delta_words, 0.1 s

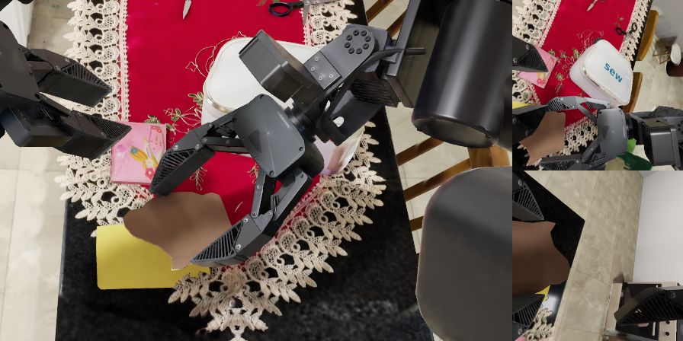R 34 617 309, -66 60 -45, -49 11 86, 85. L -41 519 368, 62 71 35, 47 2 -88, 41. Camera 697, 16 84 52, 98 -18 0

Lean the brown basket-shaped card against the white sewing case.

R right 18 up 14 away 2 tipnear 6 tipleft 5 close 11 L right 14 up 5 near 7 tipaway 3 cw 8 tipright 1 close 1
